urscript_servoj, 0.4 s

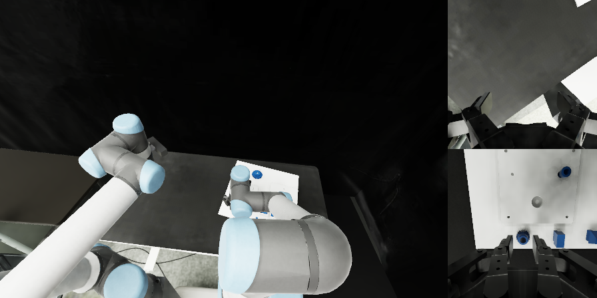R joints -179 -91 138 -137 -90 17, 360 -109 55, 0 0 -100, -27 -96 0, 27. L joints -204 -117 115 -90 -89 18, 336 247 307, 3 0 -100, -68 -74 -2, 85. Camera -127 -43 964, 70 1 -71, 3 -100 3
servoj([-3.1209, -1.5796, 2.4003, -2.3867, -1.5705, 0.2896]) # right
rq_move(173) # right
servoj([-3.5692, -2.0354, 2.0153, -1.5698, -1.5576, 0.3129]) # left
rq_move(0) # left

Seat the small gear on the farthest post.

servoj([-3.1213, -1.5373, 2.4223, -2.4508, -1.5702, 0.2891]) # right
